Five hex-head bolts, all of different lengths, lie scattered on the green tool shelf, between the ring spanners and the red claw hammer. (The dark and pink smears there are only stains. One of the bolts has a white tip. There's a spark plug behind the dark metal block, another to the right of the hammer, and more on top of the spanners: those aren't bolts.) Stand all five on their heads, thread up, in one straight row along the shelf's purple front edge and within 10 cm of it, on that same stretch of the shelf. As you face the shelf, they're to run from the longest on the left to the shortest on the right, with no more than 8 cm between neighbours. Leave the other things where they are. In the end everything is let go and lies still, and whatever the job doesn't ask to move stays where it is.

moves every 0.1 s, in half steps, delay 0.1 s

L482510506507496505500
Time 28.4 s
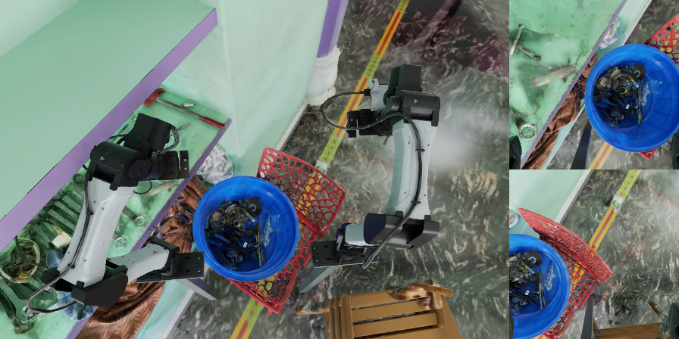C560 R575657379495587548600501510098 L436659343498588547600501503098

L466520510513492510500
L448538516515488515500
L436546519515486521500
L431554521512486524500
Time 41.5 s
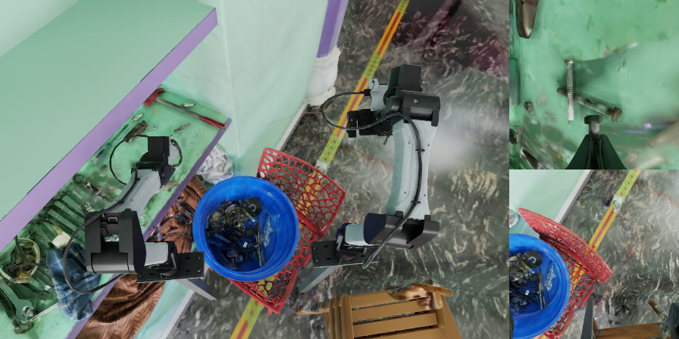C560 R575657379495588548600501510098 L409709373456577545572561466006

L546458573486534529495
L544464577484534528495
L545468579484534528495
L542472582482534527495
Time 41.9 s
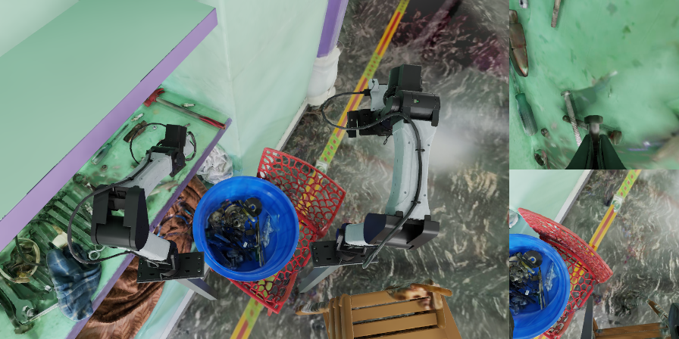C560 R575657379495588548600501510098 L417710383453578541555562444006

L539474583483536525495
L537476584483536525495
L535478583481536525495
L536480582479536526495
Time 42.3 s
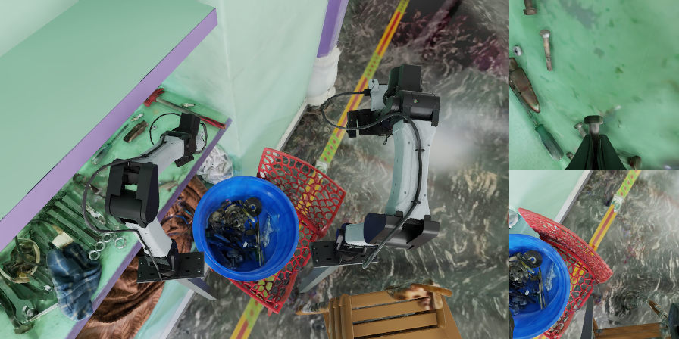C560 R575657379495588548600501510098 L423713394451579536536557426006

L534480581480538527495
L535478579480538527495
L534478576480538527495
L534478575480538527495
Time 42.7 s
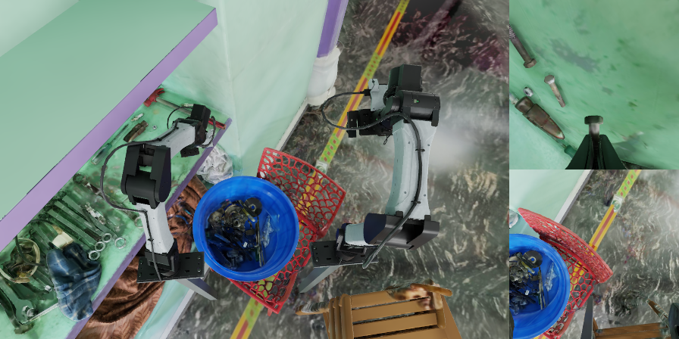C560 R575657379495588548600501510098 L428717404447579531515545412006

L535478573480538527495
L535478566480538528495
L538476565482538529495
L538476561480540528495
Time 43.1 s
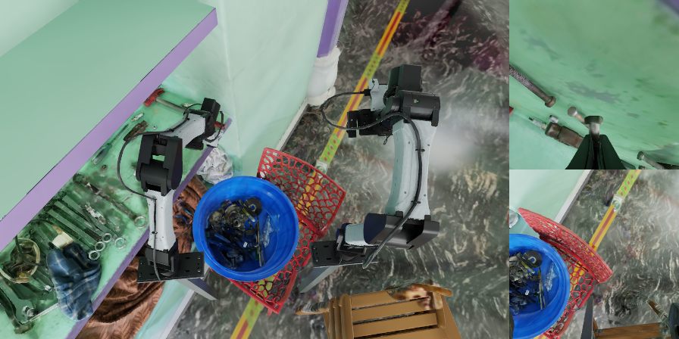C560 R575657379495588548600501510098 L432720413442577528493530405006

L541474558480540527495
L543474552479538526495
L548474548479538526495
L548478541480536522495
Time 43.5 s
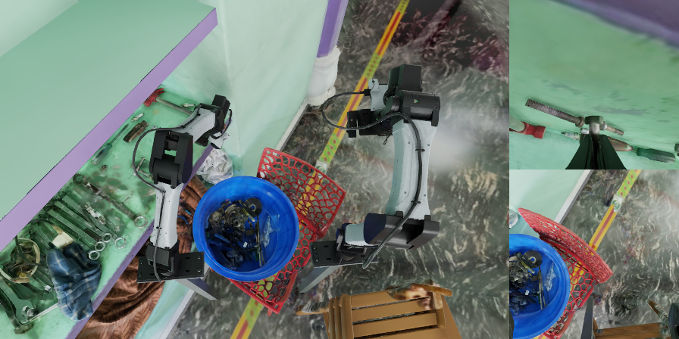C560 R575657379495588548600501510098 L438723420438574527472512405006

L547480534483532519495
L534476527493522512495
L528480522500514506495
L522482515501510503495
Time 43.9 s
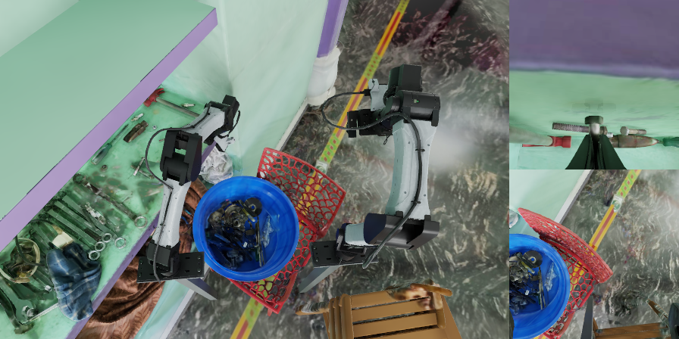C560 R575657379495588548600501510098 L444726422436572527459497409006

L520486515501508503495
L522486515502508501495
L520486515504506500495
L521490513504506500495
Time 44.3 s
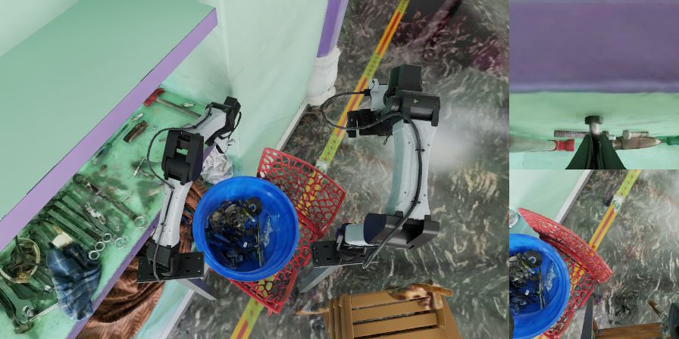C560 R575657379495588548600501510098 L444727422435571526456493410006

L520492510
L517494507503502499495
L511496505
L513496505
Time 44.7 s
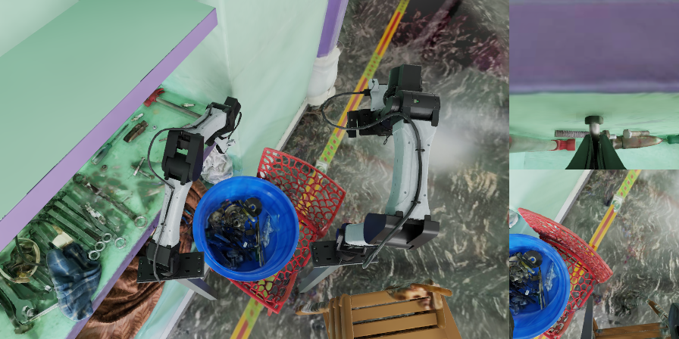C560 R575657379495588548600501510098 L445727422435571526456493411006

L513496505
L511496505
L511494505
L513496505
L514496503
L513496505
L513496505
L513496505
L513496505
L513496505
L511496505
L511496505
L511496505
L511496505
L511496505
L511496505
L511496505
L509496504
L507496505
L505496504
L505496504
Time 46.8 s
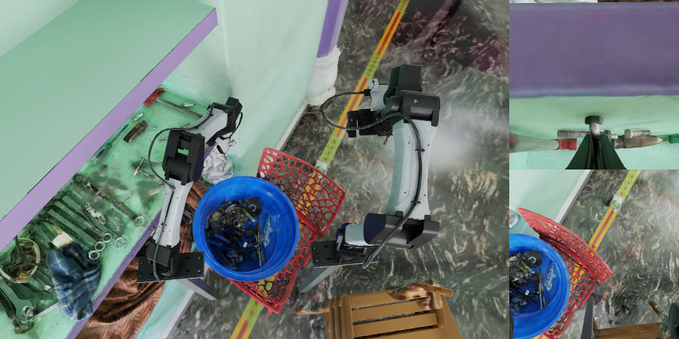C560 R575657379495588548600501509098 L445727422435571527455493411006

L502496505
L502496505
L502496505
L502496505502500496533
L502496505502500496533
L502494505502498496520
L500490506
L498488506
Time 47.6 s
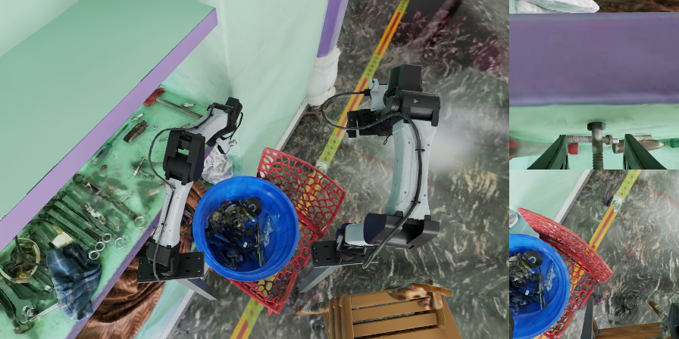C560 R575657379495588548600501509098 L446728422436572527455493411037

L497488503
L501464509508498497500
L507442516513496490500
L499412517515490478500
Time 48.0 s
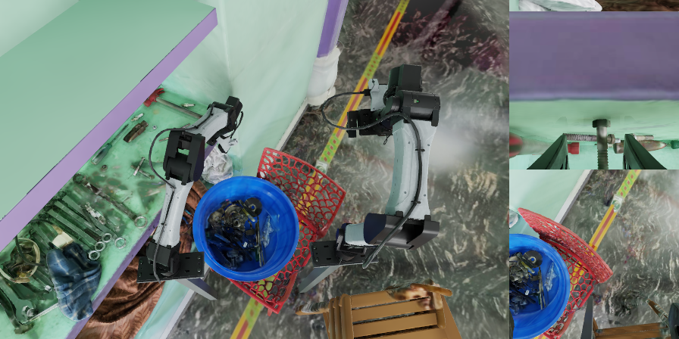C560 R575657379495588548600501509098 L447727423437573527455494411037

L491390516518486466500
L481394514518480456500
L467398512517476449500
L457412510516474446500
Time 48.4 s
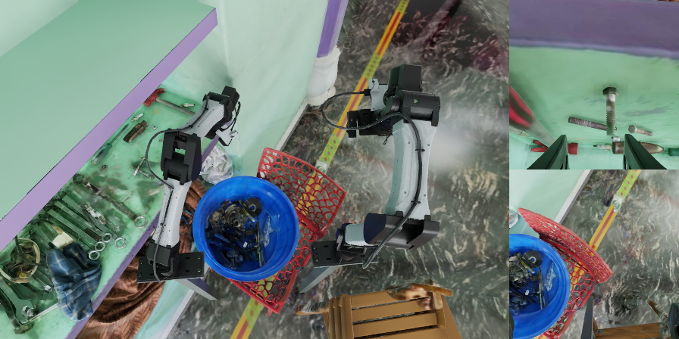C560 R575657379495588548600501509098 L447719424447581525460502408037

L458428507511476446500
L460448499509476445500
L458460496508476445500
L455468488505476446500
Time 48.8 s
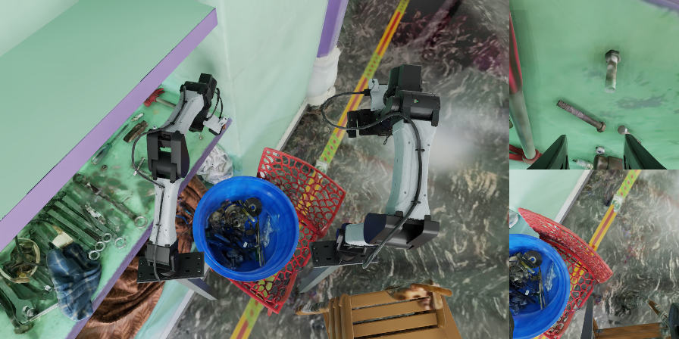C560 R575657379495588548600501509098 L437715425465592519475511404037

L452474485502476447500
L452482480500478446500
L453488478498478447500
L453496483498478447500
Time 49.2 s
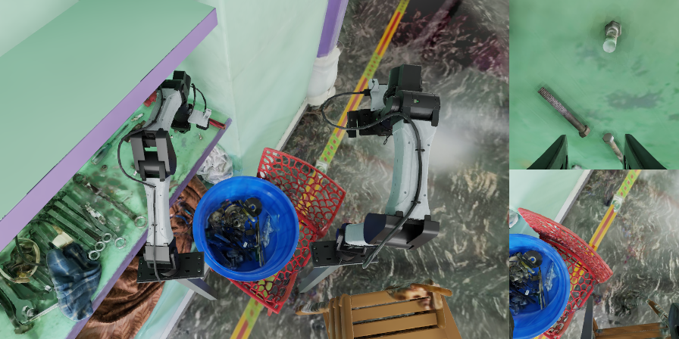C560 R575657379495588548600501509098 L426716425487598514492513401037

L454504492500478448500
L454502492500478446500
L454504492499478444500
L453500494501480444500
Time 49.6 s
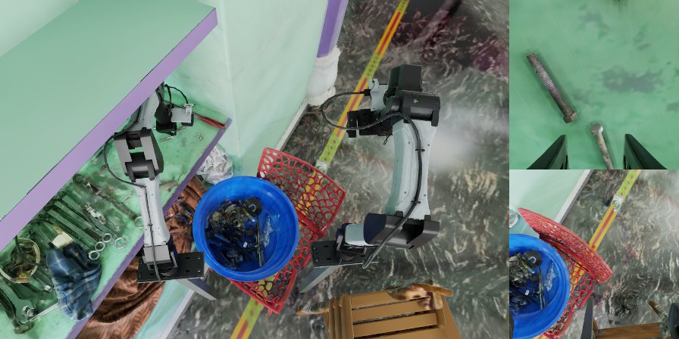C560 R575657379495588548600501509098 L415718423509599513508512401037

L454494496503480445500
L460488499507480447500
L465486501508482449500
L478484502508488460500
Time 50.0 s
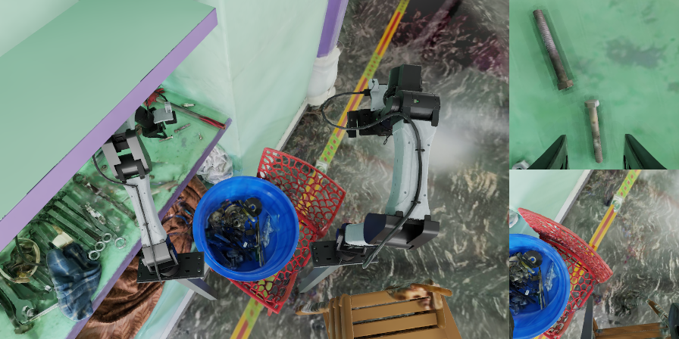C560 R575657379495588548600501509098 L404721421532594514523506403037

L483486504508490464500
L486486503509490467500
L486488503509492473500
L487494499506494479500
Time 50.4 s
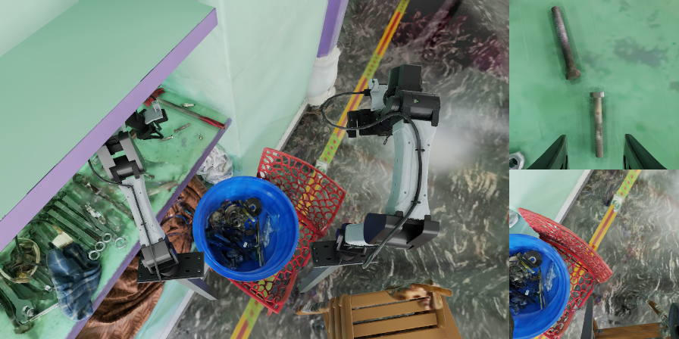C560 R575657379495588548600501509098 L401721421546587518531503405037

L495498496504496484500
L500502494501496487500
L500508489498496488500
L501510487497498492500
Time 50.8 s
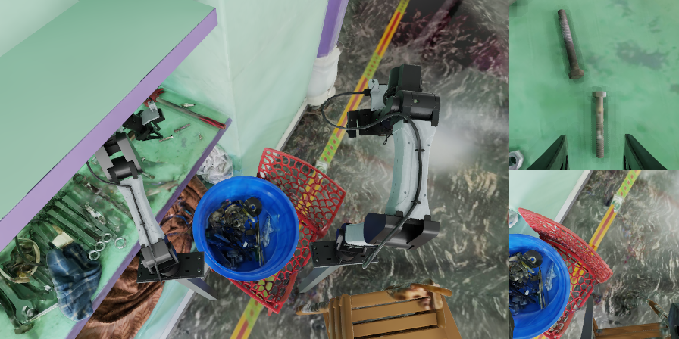C560 R575657379495588548600501509098 L400722421551584519533502406037

L498508488497500497500
L497504490
L497504490
L497504490
L497504490
L497504490
L497504490
L496504490
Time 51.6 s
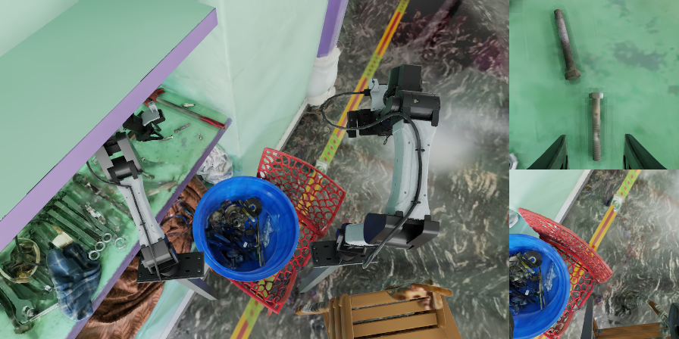C560 R575657379495588548600501509098 L400723420552584519533501406037

L497502492
L497502492
L497502492
L497502492
L496500494
L496500494
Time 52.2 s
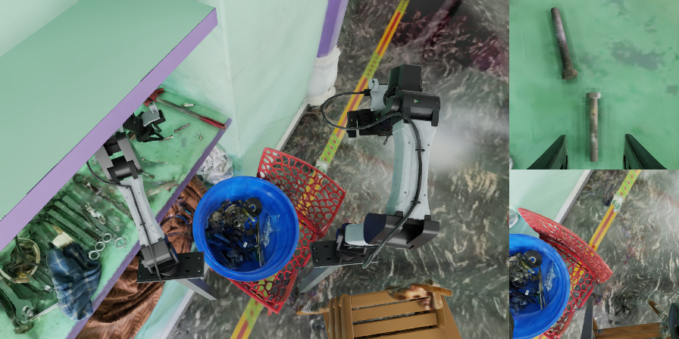C560 R575657379495588548600501509098 L400723420552583518533500406037

L495498496
L495498496
L495498496
L495498496
L495498496
L495498496
L495498496
L495496496
L496496498
